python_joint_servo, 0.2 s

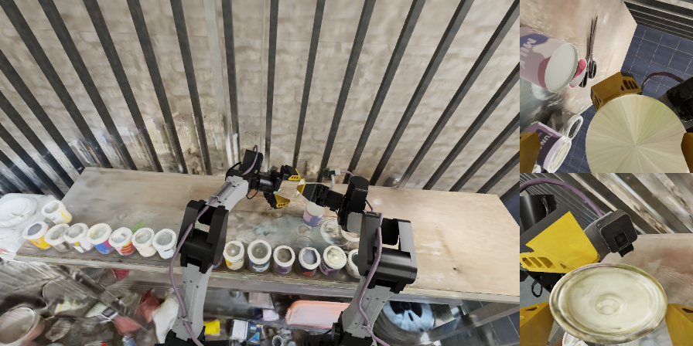R joints -13 106 54 38 -71 38, 439 -148 195, 52 85 -7, 50 -37 -78, 73. L joints -21 127 103 -22 61 -64, 450 -114 181, 1 -93 -36, 28 -34 90, 93. Camera -105 36 872, 68 -4 -73, -5 -100 1
right.servo_j([-0.228, 1.853, 0.935, 0.665, -1.241, 0.658])
right.gripper.move(0.073)
left.servo_j([-0.359, 2.220, 1.796, -0.384, 1.056, -1.117])
left.gripper.move(0.093)

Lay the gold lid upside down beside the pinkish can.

right.servo_j([-0.226, 1.841, 0.947, 0.649, -1.244, 0.663])
right.gripper.move(0.062)
left.servo_j([-0.360, 2.190, 1.841, -0.472, 1.081, -1.237])
left.gripper.move(0.094)
